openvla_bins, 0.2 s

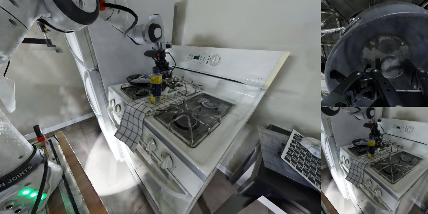R 19 -274 817, 14 76 64, -65 -41 64, 40. Camera 282, 4 -85 -53

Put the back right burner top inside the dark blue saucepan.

130 139 137 128 128 128 78
